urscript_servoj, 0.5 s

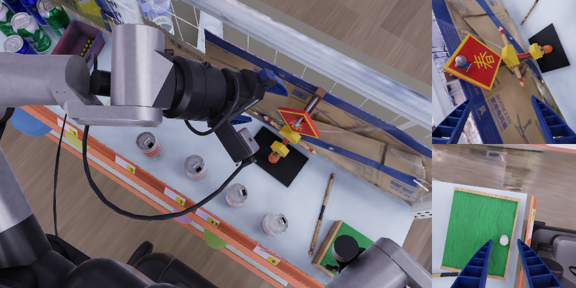R joints -107 -86 96 -132 -92 86 60, 288 -307 78, 6 -34 -94, -99 -15 0, 40. L joints 62 141 100 -111 -78 -51 -27, 457 54 294, 52 -49 -70, -57 41 -71, 87. Camera 201 4 843, 25 15 -96, 52 -85 0
servoj([-1.8674, -1.5010, 1.6673, -2.3042, -1.5978, 1.5090, 1.0400]) # right
rq_move(156) # right
servoj([1.0827, 2.4564, 1.7418, -1.9287, -1.3540, -0.8968, -0.4741]) # left
rq_move(38) # left

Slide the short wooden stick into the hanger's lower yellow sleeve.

rq_move(155) # right
servoj([1.1841, 2.6703, 1.7045, -1.4249, -0.8429, -1.1377, -0.4874]) # left
rq_move(35) # left
